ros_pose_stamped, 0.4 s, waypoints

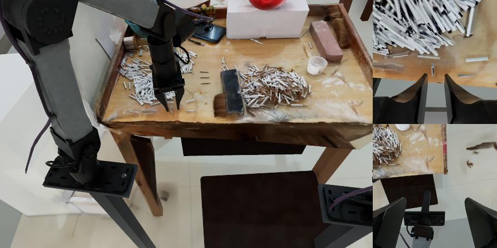R 273 -357 320, 48 -2 -88, 1 -100 2, 87. L 229 155 21, 3 -1 -100, 27 -96 2, 24. Camera -241 2 558, 60 15 -79, 15 -99 -7
right_pose: {position: {x: 0.2728, y: -0.3572, z: 0.3198}, orientation: {x: 0.969, y: 0.006, z: 0.248, w: 0.010}}
right_gripper: {position: 0.0870}
left_pose: {position: {x: 0.2293, y: 0.1554, z: 0.0207}, orientation: {x: 0.990, y: 0.139, z: 0.012, w: 0.009}}
left_gripper: {position: 0.0242}

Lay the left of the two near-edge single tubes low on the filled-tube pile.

right_pose: {position: {x: 0.2727, y: -0.3572, z: 0.3198}, orientation: {x: 0.969, y: 0.006, z: 0.248, w: 0.010}}
left_pose: {position: {x: 0.2295, y: 0.1586, z: 0.0097}, orientation: {x: 0.990, y: 0.143, z: 0.002, w: 0.000}}
left_gripper: {position: 0.0254}
